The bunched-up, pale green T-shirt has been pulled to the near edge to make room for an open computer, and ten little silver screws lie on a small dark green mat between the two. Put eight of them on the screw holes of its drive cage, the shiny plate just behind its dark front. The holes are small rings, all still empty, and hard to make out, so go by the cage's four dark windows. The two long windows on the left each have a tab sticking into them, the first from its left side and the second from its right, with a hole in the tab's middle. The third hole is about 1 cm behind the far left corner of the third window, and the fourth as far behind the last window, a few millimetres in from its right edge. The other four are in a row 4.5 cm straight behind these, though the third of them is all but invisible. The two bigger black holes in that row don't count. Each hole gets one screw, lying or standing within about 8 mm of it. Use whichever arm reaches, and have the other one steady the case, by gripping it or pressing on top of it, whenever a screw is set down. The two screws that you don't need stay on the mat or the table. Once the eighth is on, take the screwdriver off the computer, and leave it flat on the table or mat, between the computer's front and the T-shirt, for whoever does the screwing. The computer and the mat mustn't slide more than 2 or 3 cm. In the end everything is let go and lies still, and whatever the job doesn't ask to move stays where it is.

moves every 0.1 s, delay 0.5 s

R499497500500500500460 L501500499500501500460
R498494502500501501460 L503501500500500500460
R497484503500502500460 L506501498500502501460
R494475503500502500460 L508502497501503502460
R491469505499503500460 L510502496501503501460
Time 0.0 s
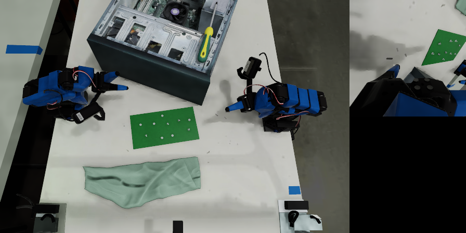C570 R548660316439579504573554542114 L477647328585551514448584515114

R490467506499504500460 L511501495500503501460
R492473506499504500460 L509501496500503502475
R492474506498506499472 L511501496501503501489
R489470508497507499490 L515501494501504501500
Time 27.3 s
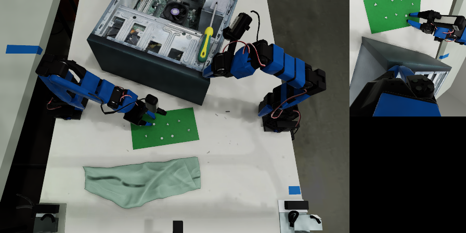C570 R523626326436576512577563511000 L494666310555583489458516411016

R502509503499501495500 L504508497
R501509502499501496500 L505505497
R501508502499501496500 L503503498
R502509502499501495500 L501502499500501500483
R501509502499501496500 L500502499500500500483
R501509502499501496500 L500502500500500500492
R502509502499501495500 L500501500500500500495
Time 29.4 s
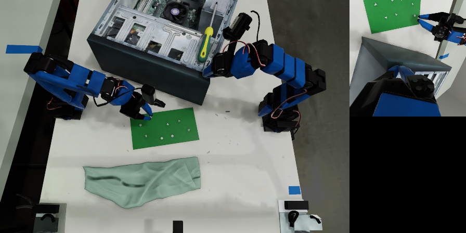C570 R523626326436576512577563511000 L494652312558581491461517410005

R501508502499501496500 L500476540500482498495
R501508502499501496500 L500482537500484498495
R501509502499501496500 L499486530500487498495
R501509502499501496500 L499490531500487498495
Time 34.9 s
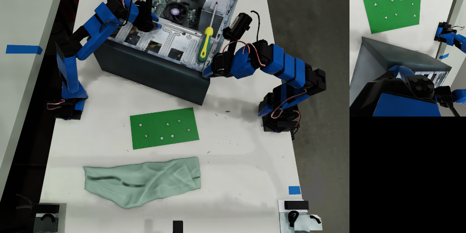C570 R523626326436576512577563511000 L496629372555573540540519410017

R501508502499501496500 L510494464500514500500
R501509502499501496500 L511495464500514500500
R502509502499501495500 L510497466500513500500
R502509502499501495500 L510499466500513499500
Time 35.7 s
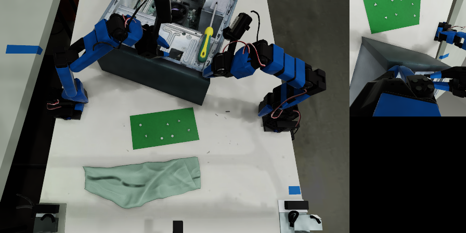C570 R523626326436576512577563511000 L504624344565574519506519402017

R501509502499501496500 L507524470500511501500
R501508502499501496500 L504513480500508500500
R502509502499501495500 L502518485500506502500
R502509502499501495500 L504527484500505502500
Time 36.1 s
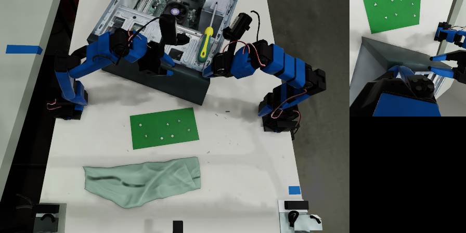C570 R523626326436576512577563511000 L508625330566575507488519403017

R501509502499501496500 L503533481500507504500
R501509502499501496500 L502520488500505503500
R502509502499501495500 L501523491501503504500
R502509502499501495500 L502530490500503503500
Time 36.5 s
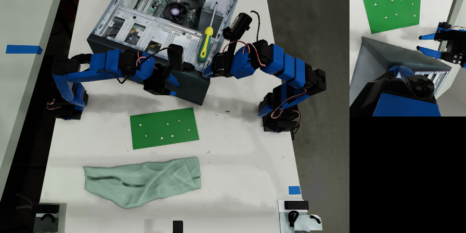C570 R523626326436576512577563511000 L511633322564576500477519405017

R501509502499501495500 L500536490500503505500
R501508502499501496500 L500524493501503504500
R501508502499501496500 L500518494501503502500
R501509502499501496500 L500518495
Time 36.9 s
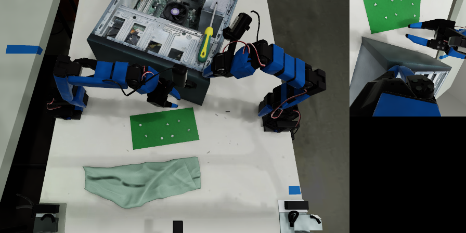C570 R523626326436576512577563511000 L513643317562578496471519406017

R501509502499501496500 L499518495500502502500
R502509502499501495500 L499515496
R502510502499501495500 L500511495500502501500
R501509502499501496500 L500508495
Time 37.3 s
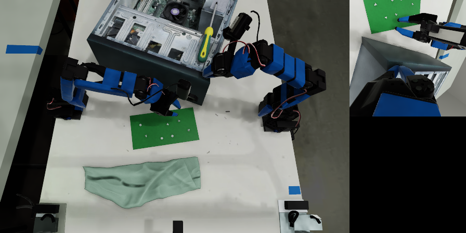C570 R523626326436576512577563511000 L513655315558581495467517407017

R502509502499501495500 L500505495
R502509502499501495500 L500504496
R501509502499501495500 L500506496
R502509502499501495500 L499509496
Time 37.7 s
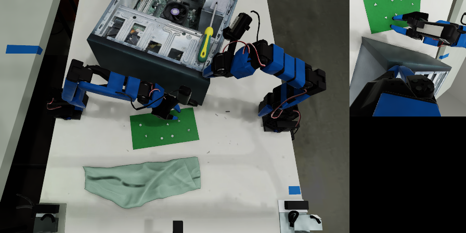C570 R523626326436576512577563511000 L513661314556583495466517407017

R501508502499501496500 L499509496
R501508503499501496500 L499506496
R501508502499501496500 L498503497
R501508503499501496500 L499501496
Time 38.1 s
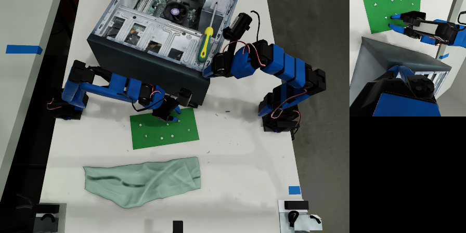C570 R523626326436576512577563511000 L513663314556583495466517407017

R501509502499501496500 L499501496
R501508502499501496500 L500500496
R502509502499501495500 L500500496
R502509502499501495500 L499500498
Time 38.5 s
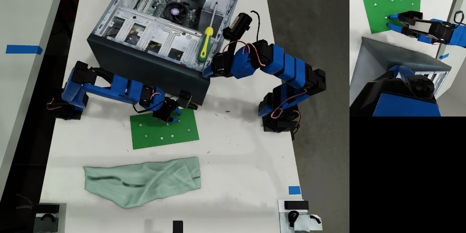C570 R523626326436576512577563511000 L513665314555583495466517407017

R501508502499501496500
R501508503499501496500
R501509502499501496500
R501509502499501496500
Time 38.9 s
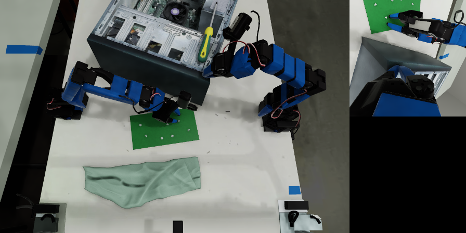C570 R523626326436576512577563511000 L513666314555583494465517408017

R501509502499501495500
R502509502499501495500
R501509502499501496500 L503504499
R501509502499501496500 L507507497
R502509502499501495500 L506506498
R502509502499501495500 L503502499
R501509502499501496500 L501502500500500501483
R501509502499501496500 L501501500500500501483
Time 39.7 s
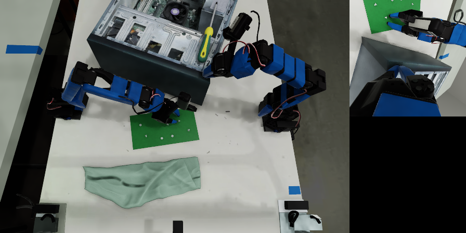C570 R523626326436576512577563511000 L513666313555584494465517408017

R502509502499501495500 L500501500500500501492
R502509502499501495500 L500501500500500501495
R501509502499501495500 L500501500500500501495
R501509502499501495500 L499501500500500501495
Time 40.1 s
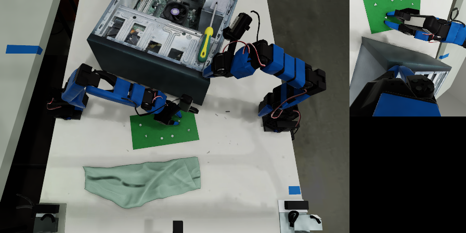C570 R523626326436576512577563511000 L515668313555583494464517408012

R501508502499501496500 L499496500
R501508503499501496500 L499491500500500500495
R501508502499501496500 L500478501500500497495
R501508503499501496500 L500469502500499497495
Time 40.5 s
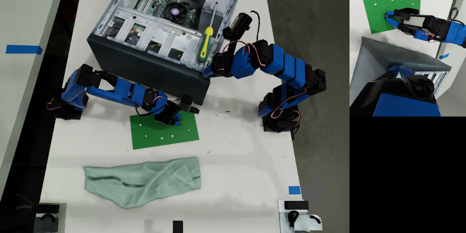C570 R523626326436576512577563511000 L515668312556583494464517408005

R501509502499501496500 L498458505499498496495
R501509502499501496500 L498450509499497495495
R501509502499501495500 L497443515499495493495
R502509502499501495500 L495445524499492494495
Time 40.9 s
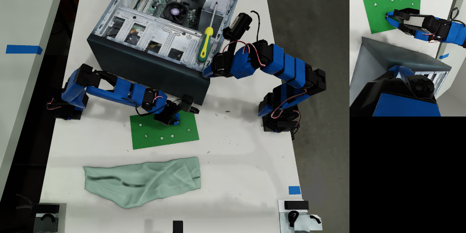C570 R523626326436576512577563511000 L515666312555583494464517408005

R501509502499501496500 L491449532500489494495
R501508502499501496500 L488454536500487495495
R502509502499501495500 L488466536500486496495
R501509502499501495500 L488478534500487496495
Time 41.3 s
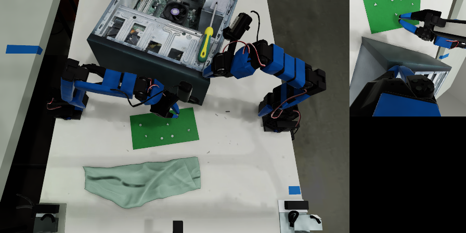C570 R523626326436576512577563511000 L513649313557582494466517408005

R501509502499501495500 L486484533500487498495
R501508502499501496500 L492487521500491498495
R501508502499501496500 L491493523500491499495
R501509502499501496500 L487495532500487500495
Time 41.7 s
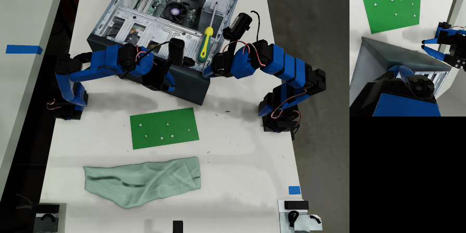C570 R523626326436576512577563511000 L509630326561579503481518403005

R501509502499501496500 L486497534500486501495
R501509502499501495500 L486500532500487501495
R502509502499501495500 L485503533499486500495
R501509502499501496500 L486503531499487500495
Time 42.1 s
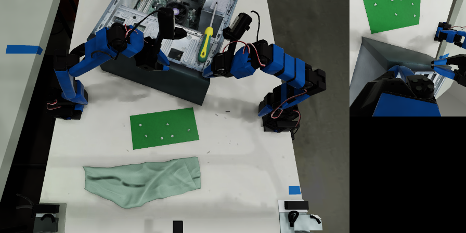C570 R523626326436576512577563511000 L505624336563577512496519402005

R501509502499501496500 L492502518500492500495
R502508502499501495500 L494503515500494500495
R502509502499501495500 L494505517500493501495
R501508502499501496500 L493505517500493500495
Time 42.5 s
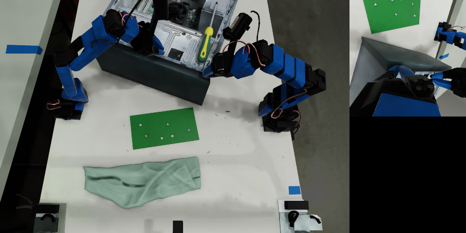C570 R523626326436576512577563511000 L499625349557579522513518403005

R501509502499501496500 L495504513500494500495
R501509502499501496500 L495504511499495500495
R501509502499501495500 L495501511500496499495
R502509502499501495500 L497501508500497500495
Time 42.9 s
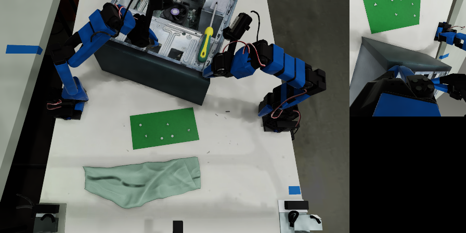C570 R523626326436576512577563511000 L495626356553580528524517404005

R502509502499501495500 L497501507500497500495
R501509502499501496500 L497503508500497500495
R501508503499501496500 L496502509500496500495
R502509502499501495500 L497502508500497500495
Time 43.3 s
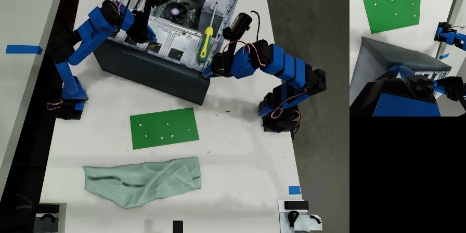C570 R523626326436576512577563511000 L493628361550581530529517406005

R501509502499501496500 L498501506
R501508502499501496500 L498499504
R502509502499501495500 L498499504
R501509502499501496500 L499499504
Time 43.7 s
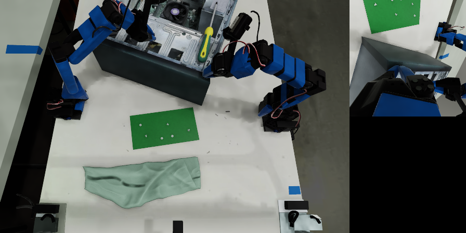C570 R523626326436576512577563511000 L492629362549582531532517407005

R501508502499501496500 L499499504
R502509502499501495500 L498498504
R502509502499501495500 L499499503
R501508502499501496500
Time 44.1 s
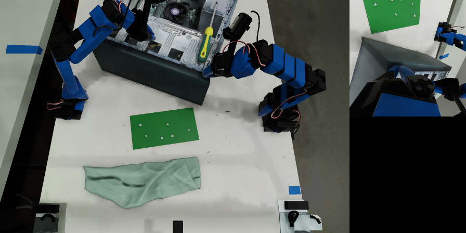C570 R523626326436576512577563511000 L492630363547582531533516407005

R501509502499501496500
R501509502499501496500
R502509502499501495500
R502509502499501495500
R501509502499501496500
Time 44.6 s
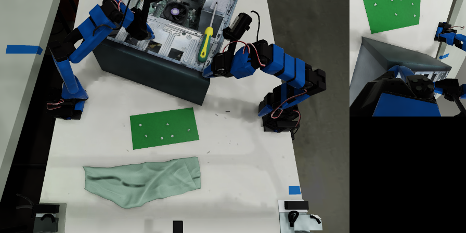C570 R523626326436576512577563511000 L492630364547582532534516407005

R501509502499501496500 L500503500
R502509502499501495500 L500507501
R502509502499501495500 L499508500
R501509502499501495500 L499504499
R501509502499501495500 L499503499499500500514
R501508503499501496500 L499502500499499501513
R501508502499501496500 L500502499499500501510
R501509502499501495500
